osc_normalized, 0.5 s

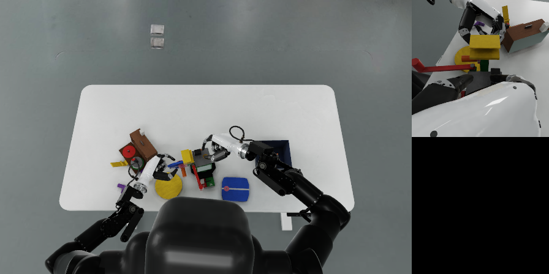R 400 -23 174, -22 81 -55, 97 25 -2, 23, tips -19 118 200, -20 167 220, -32 110 174, -53 115 167, -72 125 156. L 379 93 113, 24 -94 -26, 97 25 -2, 33, tips 30 110 190, 33 180 200, 39 126 149, 60 131 142, 82 135 135. Camera 15 -40 1221, 40 1 -92, -2 -100 -2

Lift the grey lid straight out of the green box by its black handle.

[0.067, -0.002, -0.018, 0.000, 0.000, 0.000, 0.32, 0.000, 0.000, 0.000, 0.000, 0.000, 0.000, 0.000, 0.000, 0.000, 0.000, 0.000, 0.000, 0.000, 0.000, 0.000, 0.000, 0.000, 0.000, 0.001, -0.004, -0.013, 1.00, 0.003, 0.057, -0.004, 0.001, -0.095, -0.012, 0.000, 0.000, 0.000, 0.000, 0.000, 0.000, 0.000, 0.000, 0.000]
